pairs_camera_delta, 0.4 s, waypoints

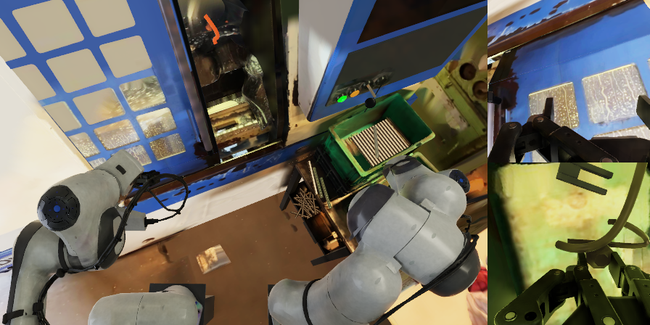R 555 157 1129, -9 32 94, -42 -87 25, 29. L -288 30 804, 2 -12 99, -100 -2 1, 88. Camera 1143, -1 -38 -93

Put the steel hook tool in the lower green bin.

R: position x=+10 y=-1 z=+4 rotation rx=+1.0 ry=+0.7 rz=-0.6 grip=-29
